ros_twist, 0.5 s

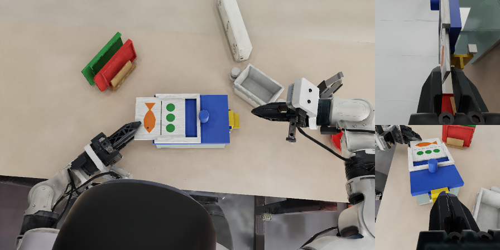R 303 -129 112, 3 89 -45, 100 -3 0, 0. L 246 109 65, 76 -65 -1, -1 0 -100, 12. Camera 76 -27 682, 30 5 -95, 17 -99 0

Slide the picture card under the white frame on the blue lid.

right_twist: {linear: {x: 0.000, y: 0.000, z: 0.000}, angular: {x: 0.00, y: 0.00, z: 0.00}}
right_gripper: {position: 0.000}
left_twist: {linear: {x: -0.006, y: 0.030, z: 0.000}, angular: {x: 0.00, y: 0.00, z: 0.00}}
left_gripper: {position: 0.012}
